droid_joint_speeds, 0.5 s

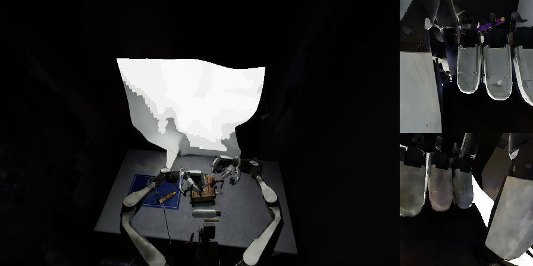R joints -29 -83 120 -55 83 87, 422 -98 294, -63 47 62, -58 -81 3, 41, tips 43 105 71, 46 39 77, 26 76 6, 41 75 -7, 54 72 -21. L joints 25 -79 96 74 -66 -94, 340 -5 262, -60 -45 66, 37 -89 -27, 3, tips 45 -85 64, 44 -55 66, 25 -71 7, 30 -78 -18, 50 -69 -22. Camera -42 23 1209, 64 -3 -77, -3 -100 1

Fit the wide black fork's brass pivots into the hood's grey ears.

[-0.05, 0.15, -0.37, 0.06, -0.15, -0.15, 0.59, 0.000, 0.000, 0.000, 0.000, 0.000, 0.000, 0.000, 0.000, 0.000, 0.000, 0.000, 0.000, 0.000, 0.000, 0.000, 0.00, 0.00, 0.00, 0.00, 0.00, 0.00, 1.00, 0.000, 0.000, 0.000, 0.000, 0.000, 0.000, 0.000, 0.000, 0.000, 0.000, 0.000, 0.000, 0.000, 0.000, 0.000]
